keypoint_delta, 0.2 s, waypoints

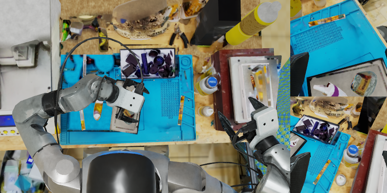R 277 632 21, -34 57 75, 92 3 39, 82. L 47 774 28, 73 63 -27, -37 3 -93, 82. Camera 901, 8 99 7, 100 -8 0

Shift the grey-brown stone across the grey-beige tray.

R500500500 L518506489453528495484524479
